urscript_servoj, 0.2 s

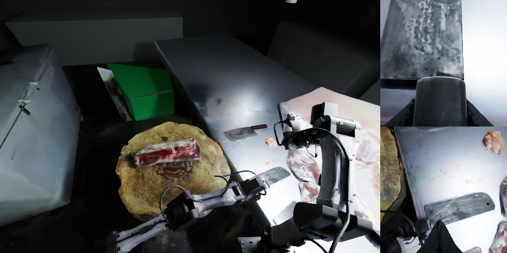R joints -21 92 114 -86 -13 -24, 330 -394 324, 47 5 -88, 10 -100 -1, 0. L joints -71 162 144 -28 -7 1, 245 -336 16, 34 -60 -72, -92 -39 -11, 38. Camera -55 24 850, 67 -3 -74, -2 -100 2
servoj([-0.3722, 1.6055, 1.9873, -1.5062, -0.2182, -0.4181]) # right
rq_move(255) # right
servoj([-1.2380, 2.8305, 2.5103, -0.4926, -0.1293, 0.0185]) # left
rq_move(151) # left

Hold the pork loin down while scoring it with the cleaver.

servoj([-1.2424, 2.8813, 2.5176, -0.4983, -0.1505, -0.0043]) # left
rq_move(255) # left
